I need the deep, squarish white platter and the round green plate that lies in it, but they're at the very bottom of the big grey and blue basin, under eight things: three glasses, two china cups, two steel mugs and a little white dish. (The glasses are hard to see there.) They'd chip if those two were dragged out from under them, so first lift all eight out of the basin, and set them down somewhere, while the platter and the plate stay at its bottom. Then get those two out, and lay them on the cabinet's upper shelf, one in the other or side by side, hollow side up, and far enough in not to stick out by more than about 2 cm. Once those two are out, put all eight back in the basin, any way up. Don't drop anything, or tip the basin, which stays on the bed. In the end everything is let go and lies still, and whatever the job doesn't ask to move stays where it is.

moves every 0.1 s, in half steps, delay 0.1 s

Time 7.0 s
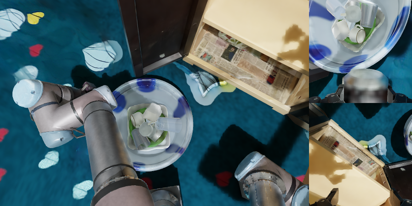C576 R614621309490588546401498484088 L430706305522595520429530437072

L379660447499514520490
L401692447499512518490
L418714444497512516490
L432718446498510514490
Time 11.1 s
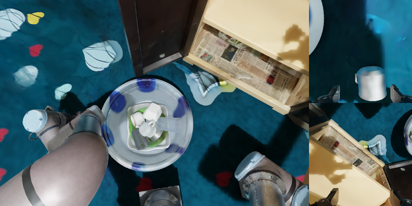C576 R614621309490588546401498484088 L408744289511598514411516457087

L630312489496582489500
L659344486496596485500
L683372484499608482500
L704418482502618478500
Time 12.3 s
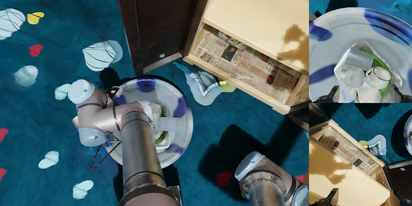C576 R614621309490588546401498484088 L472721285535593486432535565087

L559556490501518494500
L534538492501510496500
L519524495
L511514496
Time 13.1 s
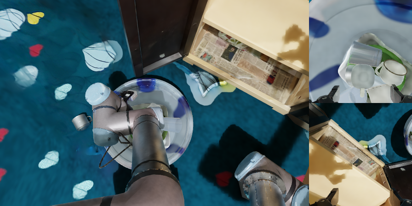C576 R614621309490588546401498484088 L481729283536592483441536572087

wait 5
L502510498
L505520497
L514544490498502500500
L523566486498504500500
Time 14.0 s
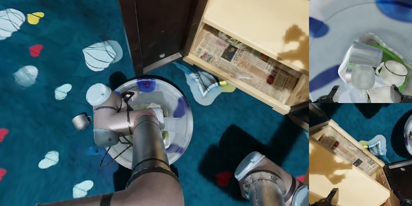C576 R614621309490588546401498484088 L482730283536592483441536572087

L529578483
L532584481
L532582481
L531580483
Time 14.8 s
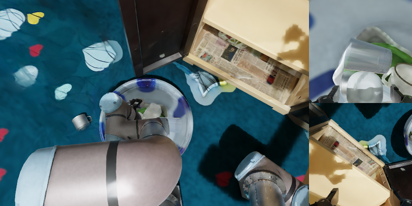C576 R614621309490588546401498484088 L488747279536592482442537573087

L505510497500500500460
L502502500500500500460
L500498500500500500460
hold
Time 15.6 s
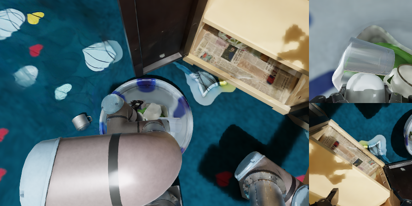C576 R614621309490588546401498484088 L489749279536591481442537573062

L497498504
hold
hold
hold
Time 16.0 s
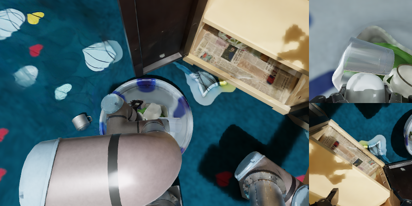C576 R614621309490588546401498484088 L489749279536591481442538573062

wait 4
L502486498
L502472498
L490434500500500502490
L476402500499498504490
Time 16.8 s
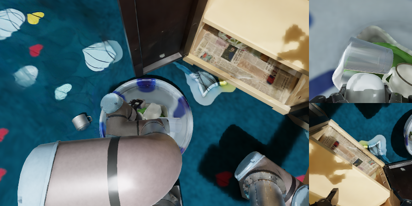C576 R614621309490588546401498484088 L488747279536591482442537573062

L440366506499496508490
L409340509498494512490
L382322513497492518490
L364314512497492520490
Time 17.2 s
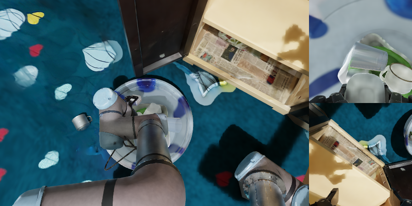C576 R614621309490588546401498484088 L482733280534592482440536572062

L342322508496490524490
L327334503496488526490
L305374489497486530490
L291412479496486534490
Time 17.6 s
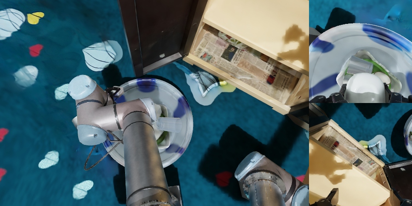C576 R614621309490588546401498484088 L464712282525595482434531569062

L289448462496484536490
L294474449496484536490
L316518436496484534490
L336556428497486532490
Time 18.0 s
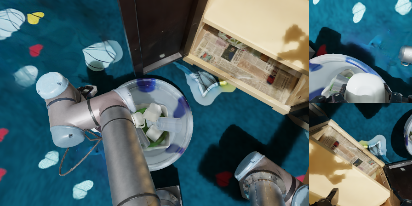C576 R614621309490588546401498484088 L439704278513597482426522564062

L362610426499486530490
L385656422499488528490
L407690425500488526490
L423710426500488524490
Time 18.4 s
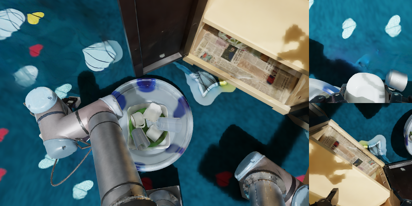C576 R614621309490588546401498484088 L421715270501598482420512559062

L437716430501490520490
L444716434501490520490
L455694442499492516490
L462674449500492514490
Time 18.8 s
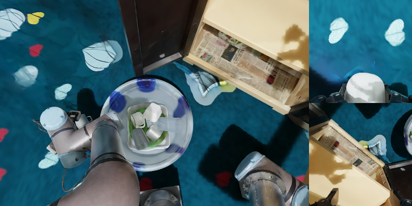C576 R614621309490588546401498484088 L412740262492598482417504556062

L474642461500494510490
L484616473499496506490
L493586483
L498562489
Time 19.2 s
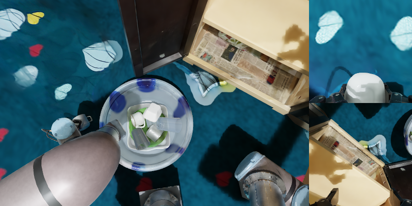C576 R614621309490588546401498484088 L409758258488598482416500554062

L499540494
L500524498
L500514498
L500508498
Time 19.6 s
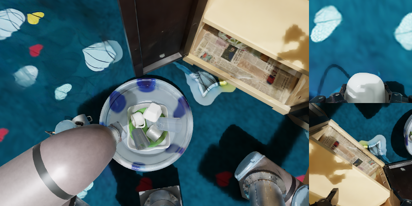C576 R614621309490588546401498484088 L408764257488597481415499553062

L500504498
hold
hold
hold
L500500500500500500520
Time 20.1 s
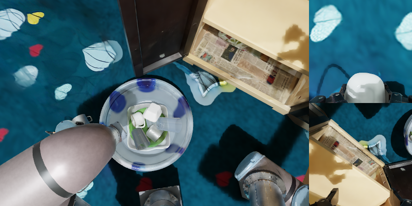C576 R614621309490588546401498484088 L408764257488597481415500553062

L500500500500500500520
L500500500500500500520
L500500500500500500520
L500500500500500500514
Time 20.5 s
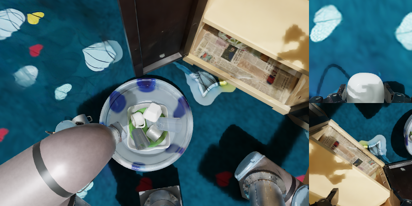C576 R614621309490588546401498484088 L408765257488597481415500553075

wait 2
L502486502
L503474507
L513436516500502500500
L522402526502504498500
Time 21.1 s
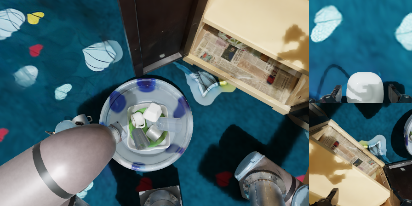C576 R614621309490588546401498484088 L408763257488597481415500553082

L544362542501514494500
L562334555502520490500
L580314566502528488500
L591304572503532484500
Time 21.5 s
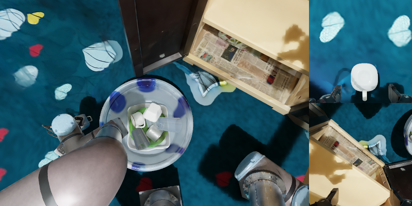C576 R614621309490588546401498484088 L413749262489598482418501557082

L606304581503538482500
L619308585503542480500
L643340591504550478500
L665370593506556477500
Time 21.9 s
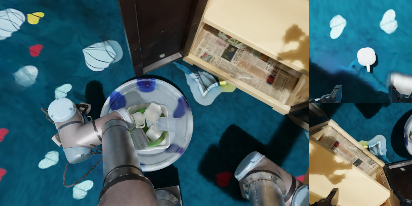C576 R614621309490588546401498484088 L425726271493599484427506569082

L688412591508562475500
L707446586511566471500
L721472572511570471500
L732490557513572472500
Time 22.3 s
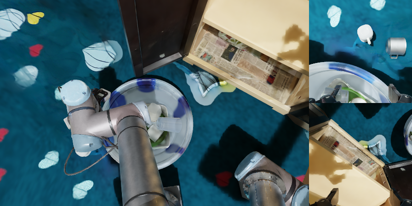C576 R614621309490588546401498484088 L446714283500599489447510584082

L735514540513568474505
L737534528514566476505
L729562512514558478505
L721584501511552482505
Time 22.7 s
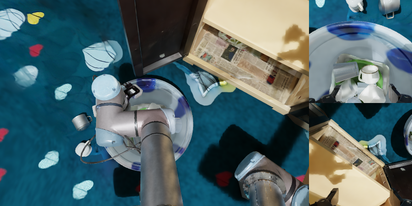C576 R614621309490588546401498484088 L474715289508599493475509596084

L700596491511544484500
L681602486508536487500
L649594485508528489500
L620586486506522491500
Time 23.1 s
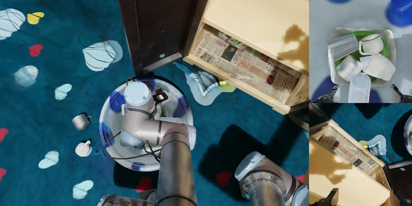C576 R614621309490588546401498484088 L499726289514599495494506600087

L583570488503514494500
L552558491503510496500
L530540493
L515524494
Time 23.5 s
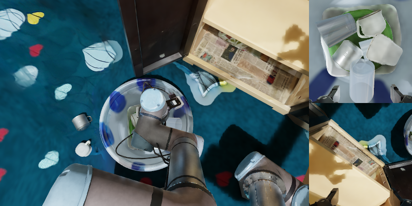C576 R614621309490588546401498484088 L510735288517599496502504600087

L509514495
L505506497
L503504496
hold
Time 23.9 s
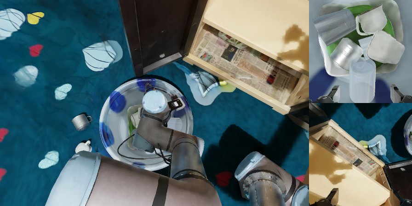C576 R614621309490588546401498484088 L511737288517599496503503600087

hold
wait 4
L502510500
L507522497
L511546496504500501500
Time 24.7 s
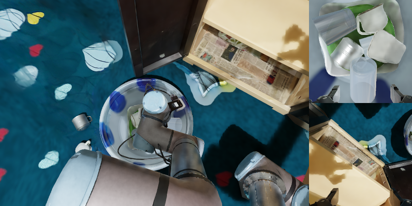C576 R614621309490588546401498484088 L512737287517598496503503600087

L515566494
L517580495
L517586497
L515588496
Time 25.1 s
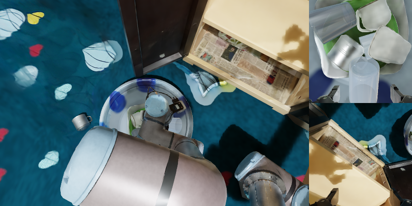C576 R614621309490588546401498484088 L513744287517599497503502600087

L515588496
L512576498
L511562498
L506542499
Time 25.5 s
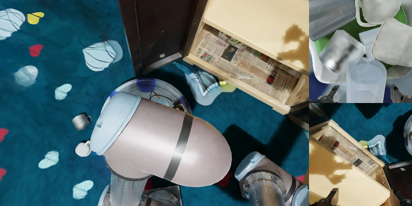C576 R614621309490588546401498484088 L515755286517599498503502600087

L504524501
L502512502500500500460
L500502502500500500460
L500498502500500500460
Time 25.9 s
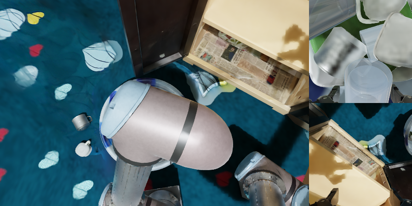C576 R614621309490588546401498484088 L516758286517599498503502600087

L500496502
L500496502500500500460
L499496504502500498460
L499498504502500498460
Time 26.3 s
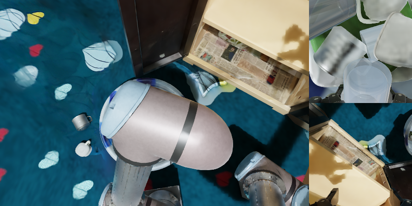C576 R614621309490588546401498484088 L516758286517599497503502600070

L499498504502500498460
hold
hold
hold
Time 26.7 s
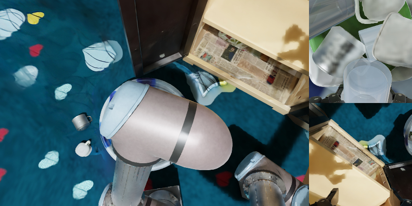C576 R614621309490588546401498484088 L516758286517598498503501600070

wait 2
L500488498
L500474498
L489438504
L480404513
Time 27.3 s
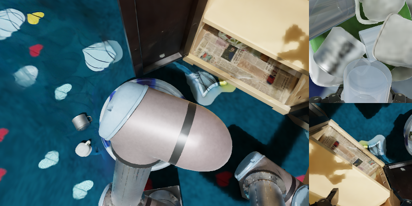C576 R614621309490588546401498484088 L516757286517598498503501600070

L448372534501498496490
L419348549501496492490
L396332566502494488490
L378322573502492488490
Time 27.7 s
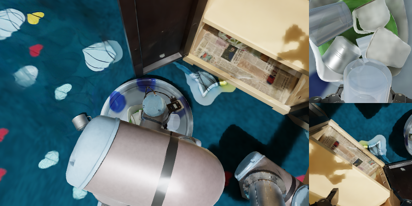C576 R614621309490588546401498484088 L510744290519598498502501600070

L365320579502492486490
L356322581502492486490
L342336585503490484490
L329350587505490483490
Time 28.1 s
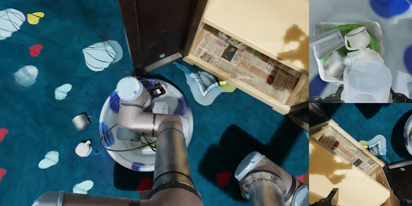C576 R614621309490588546401498484088 L495723299524597499499501600070

L313386588504488478490
L300416590504486476490
L287448586504486474490
L280470580504484474490
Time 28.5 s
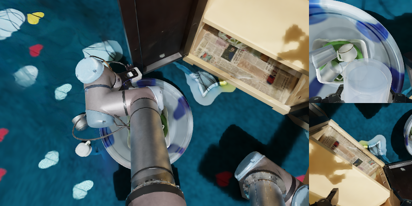C576 R614621309490588546401498484088 L473708310532595502494500600070

L277488570504484474490
L277500562502486474490
L289542547502486476490
L299580535502488476490
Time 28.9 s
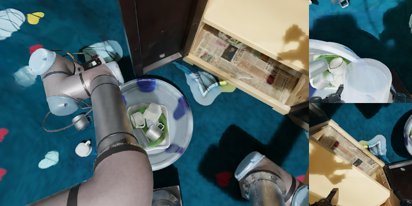C576 R614621309490588546401498484088 L447706319542591506488499599070

L324626521502488478490
L344660512501490480490
L367686504501490482490
L383702498501492484490
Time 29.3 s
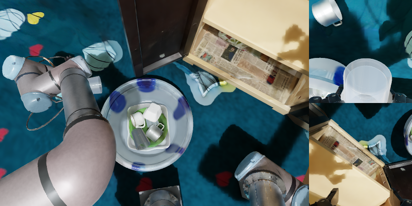C576 R614621309490588546401498484088 L425719323550586508483500599070

L397706497500492486490
L405704496500492486490
L420682495500494488490
L434662497500496490490
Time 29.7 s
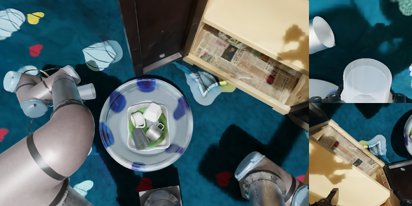C576 R614621309490588546401498484088 L412744322555583510480501598070

L454632496501496494490
L470608499
L484578499
L492556501
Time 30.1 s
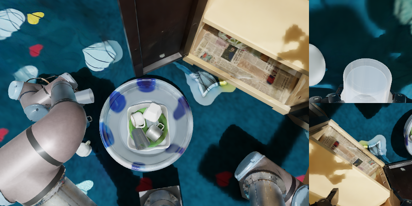C576 R614621309490588546401498484088 L405761322558581511478502598070

L496534501
L498518502
L498508502
L498504502
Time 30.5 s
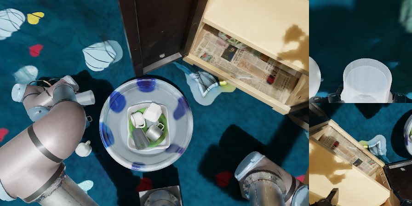C576 R614621309490588546401498484088 L405766322558581512478502597070

hold
hold
hold
hold
L500498500500500500517
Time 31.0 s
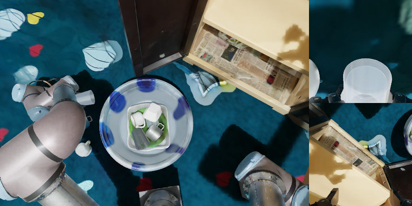C576 R614621309490588546401498484088 L404767322558581512477502597070

L500498500500500500517
L500498500500500500517
L500498500500500500517
L500498500500500500514
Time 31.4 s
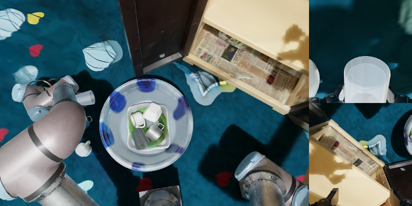C576 R614621309490588546401498484088 L404767322558581512477502597081

hold
hold
hold
L492486499
L484476497
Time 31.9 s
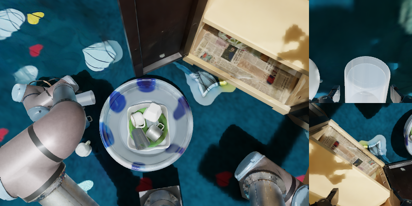C576 R614621309490588546401498484088 L404767322558581512477502597087

L475442490496496499500
L468412486494494501500
L492370476483480505500
L519338469474468508500
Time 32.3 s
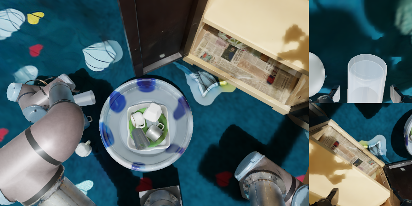C576 R614621309490588546401498484088 L402761321558581512476503597087

L549312460466456510500
L573298453459446513500
L593294445453436516500
L608296439448428518500
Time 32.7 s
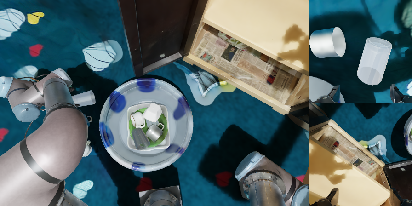C576 R614621309490588546401498484088 L406739317552585510460514591087

L632322425443412523500
L655348413441400526500
L677396398438386532500
L693436389437376536500
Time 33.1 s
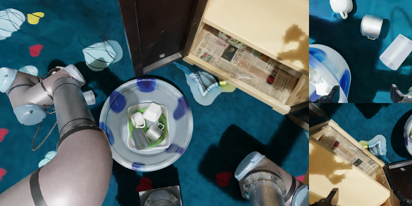C576 R614621309490588546401498484088 L421716309542591505431528566087

L702486384439372538500
L707524381440370541500
L700574384447376540500
L696614387453380539500
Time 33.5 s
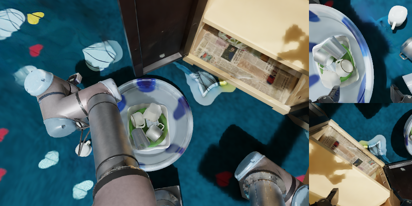C576 R614621309490588546401498484088 L443711297527596499406527520087

L676644396461394536500
L658664405470406535500
L627658420477424529500
L600642436484442524500
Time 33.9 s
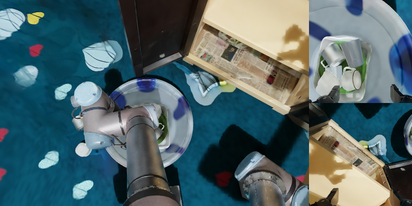C576 R614621309490588546401498484088 L464726286515598491404512474087

L565610454489462514500
L540584470494478509500
L521556481495488505500
L512534490497494504500
